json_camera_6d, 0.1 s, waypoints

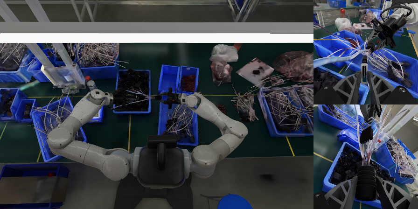R 15 -49 1213, -90 -7 43, 0 -98 -18, 30. L -151 -41 1151, 85 -3 53, 36 76 -54, 9. Camera 1283, 2 -47 -88
{"right": {"position": [0.015, -0.049, 1.213], "rotation": [-0.432, 0.160, -0.887, -0.002, -0.984, -0.177], "gripper": 0.030}, "left": {"position": [-0.151, -0.041, 1.151], "rotation": [0.384, -0.654, -0.652, 0.362, 0.756, -0.545], "gripper": 0.009}}

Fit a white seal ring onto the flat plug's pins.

{"right": {"position": [0.015, -0.049, 1.213], "rotation": [-0.428, 0.163, -0.889, -0.003, -0.984, -0.179], "gripper": 0.000}, "left": {"position": [-0.145, -0.041, 1.157], "rotation": [0.384, -0.653, -0.653, 0.362, 0.757, -0.544], "gripper": 0.000}}
